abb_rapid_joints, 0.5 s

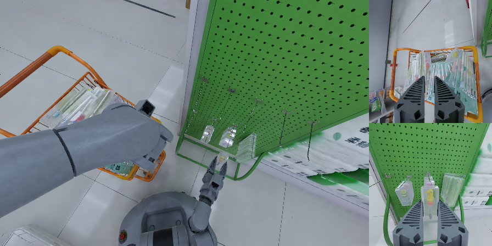R joints -78 3 -9 -102 7 -2 -46, 450 -352 600, 71 -59 -38, -62 -78 6, 48. L joints -75 0 133 -84 -160 49 63, 615 116 905, 54 44 -72, -41 -61 -68, 30. Base. Camera 342 -63 1431, 40 -13 -91, -15 -99 8
T_ROB_R: MoveAbsJ [-78.4,2.9,-9.2,-102.1,6.6,-2.4,-46.0], vmax, fine, tool0;
T_ROB_R: g_MoveTo 47.7;
T_ROB_L: MoveAbsJ [-75.4,-0.2,133.3,-84.3,-159.6,48.7,63.3], vmax, fine, tool0;
T_ROB_L: g_MoveTo 30.3;
Set_base [0.0,0.0,0.0];

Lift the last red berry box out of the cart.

T_ROB_R: MoveAbsJ [-78.4,4.3,-8.0,-102.0,5.4,-2.4,-44.9], vmax, fine, tool0;
T_ROB_R: g_MoveTo 2.7;
T_ROB_L: MoveAbsJ [-74.5,-3.3,140.0,-84.2,-157.0,44.0,56.4], vmax, fine, tool0;
